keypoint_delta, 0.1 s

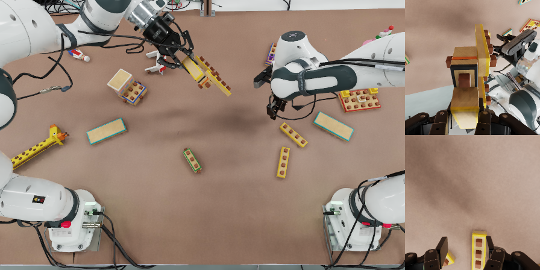R 294 949 449, 10 96 -27, 69 13 71, 56. L -46 701 504, 70 52 -49, 71 -49 50, 32. Camera 1038, -1 94 35, 100 1 0

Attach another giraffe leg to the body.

R516509481516511521513495513 L500500500478515484523484516
